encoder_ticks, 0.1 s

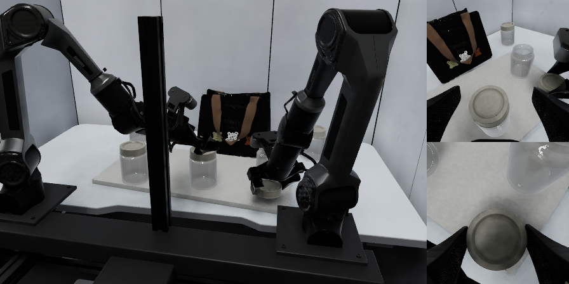R joints 26 83 -14 21 -1 -26, 215 -204 51, 43 25 -87, 47 -88 -2, 72. L joints -68 96 -37 -51 -38 39, 238 -31 166, 71 -57 -42, -66 -74 -11, 99. Camera -576 -188 487, 92 14 -38, 16 -99 1
2346,2988,1888,2290,2036,1750,72,1274,3146,1631,1473,1620,2493,99

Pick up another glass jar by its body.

2359,3058,1898,2135,1926,1914,59,1275,3126,1729,1547,1545,2375,100
